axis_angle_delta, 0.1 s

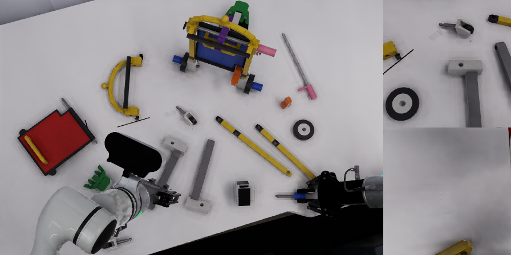R 211 -199 18, 21 66 -72, -95 30 -1, 14. L 304 80 55, 20 -28 -94, -64 -76 9, 25. Camera 163 50 978, 25 -7 -97, -27 -96 0

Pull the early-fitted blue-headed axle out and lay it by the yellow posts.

right position: 0.0 0.1 0.0; gripper: 2.7
left position: 0.0 0.0 0.0; gripper: 2.6
